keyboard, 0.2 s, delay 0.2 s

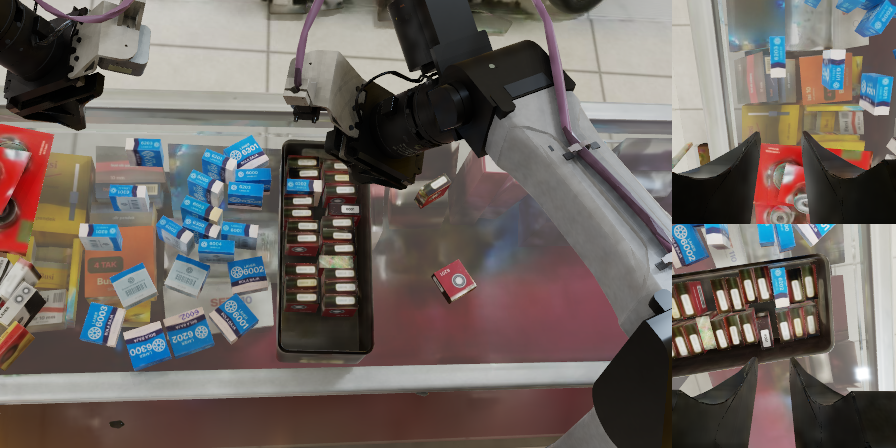R 115 711 354, -53 84 13, 16 -5 99, 24. L -176 724 409, 55 83 0, 2 -1 -100, 30. Camera 853, 12 92 37, 99 -13 0

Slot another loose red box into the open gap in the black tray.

R> d11 f1 w7 e14 z6
